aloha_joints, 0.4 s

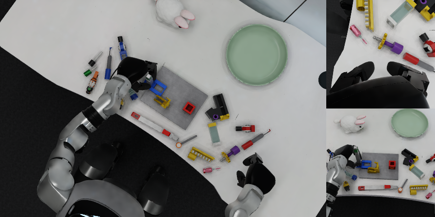R joints -6 -59 8 -1 -18 21 22, 288 -282 69, 1 34 -94, 100 -2 1, 21, tips -10 61 133, -11 91 131, -47 33 64. L joints -34 21 -21 26 31 26 -16, 381 103 44, -3 -55 -83, 100 -3 -1, 15, tips 4 70 123, 6 92 129, 44 39 55. Camera 242 -26 1392, 6 4 -100, 50 -87 0
[-0.585, 0.359, -0.373, 0.457, 0.548, 0.448, -0.279, 0.16, 0.004, 0.070, 0.123, 0.006, 0.092, 0.129, 0.044, 0.039, 0.055, -0.098, -1.036, 0.147, -0.023, -0.322, 0.364, 0.385, 0.22, -0.010, 0.061, 0.133, -0.011, 0.091, 0.131, -0.047, 0.033, 0.064]

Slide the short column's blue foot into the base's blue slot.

[-0.592, 0.309, -0.403, 0.435, 0.571, 0.503, -0.262, 0.00, 0.004, 0.070, 0.122, 0.006, 0.092, 0.129, 0.044, 0.039, 0.055, -0.098, -1.036, 0.147, -0.023, -0.321, 0.364, 0.385, 0.19, -0.010, 0.061, 0.133, -0.011, 0.091, 0.131, -0.047, 0.033, 0.064]
